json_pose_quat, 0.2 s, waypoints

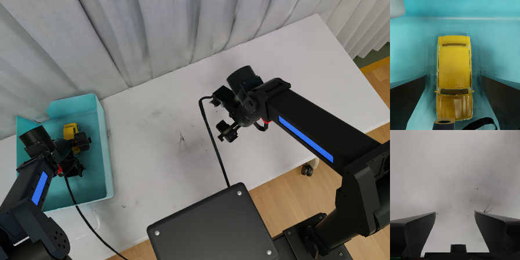R 358 -190 143, 11 14 -98, -31 94 10, 61. L 563 292 23, 53 -11 -84, -19 -98 1, 69. Camera 186 7 844, 28 -12 -95, -40 -92 0
{"right": {"position": [0.358, -0.190, 0.143], "rotation": [0.067, -0.156, 0.984, 0.060], "gripper": 0.061}, "left": {"position": [0.563, 0.292, 0.023], "rotation": [0.030, 0.956, -0.088, 0.278], "gripper": 0.069}}

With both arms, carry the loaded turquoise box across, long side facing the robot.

{"right": {"position": [0.358, -0.190, 0.144], "rotation": [0.067, -0.157, 0.984, 0.059], "gripper": 0.060}, "left": {"position": [0.563, 0.292, 0.043], "rotation": [0.028, 0.956, -0.088, 0.279], "gripper": 0.070}}
